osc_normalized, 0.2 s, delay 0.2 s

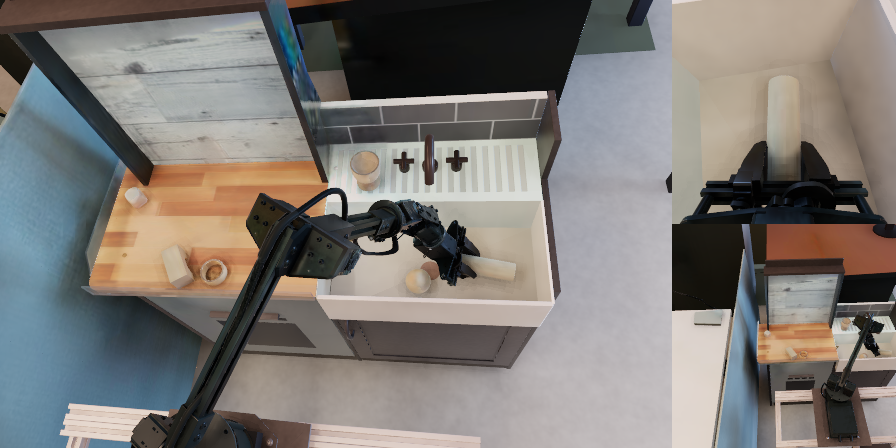R 323 -293 34, -9 -56 -83, -99 16 0, 28. Camera 6 -250 793, 44 21 -87, 11 -98 -18

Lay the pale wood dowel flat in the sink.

[-0.014, -0.009, -0.020, 0.001, 0.006, -0.001, 0.28]
